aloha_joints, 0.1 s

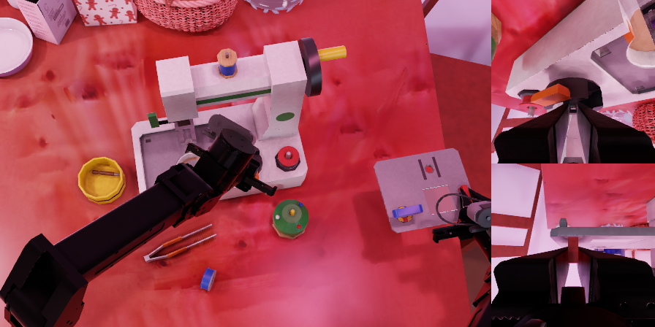R joints -45 63 37 -18 -43 -34, 287 -417 170, 85 14 -51, -16 99 0, 8. L joints -46 116 86 -20 -8 -10, 388 -53 96, 54 -35 -77, 54 84 -1, 9. Camera -13 -43 1106, 36 -1 -93, -3 -100 0
[-0.797, 2.033, 1.495, -0.349, -0.133, -0.181, 0.10, -0.788, 1.092, 0.640, -0.310, -0.757, -0.585, 0.09]

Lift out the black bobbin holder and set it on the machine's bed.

[-0.819, 2.098, 1.568, -0.368, -0.161, -0.211, 0.00, -0.788, 1.092, 0.640, -0.310, -0.757, -0.585, 0.00]
